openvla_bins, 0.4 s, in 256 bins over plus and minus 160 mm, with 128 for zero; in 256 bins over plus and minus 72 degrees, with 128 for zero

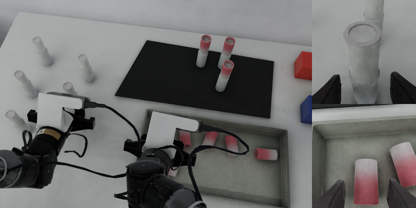R 17 86 684, 15 -18 97, 97 20 -11, 38. L -200 -3 730, 11 -56 82, 99 12 -4, 44. Camera 681, 0 -47 -88

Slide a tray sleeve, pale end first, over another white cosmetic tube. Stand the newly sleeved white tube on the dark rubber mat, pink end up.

128 128 132 128 128 128 110 128 127 133 128 128 128 127
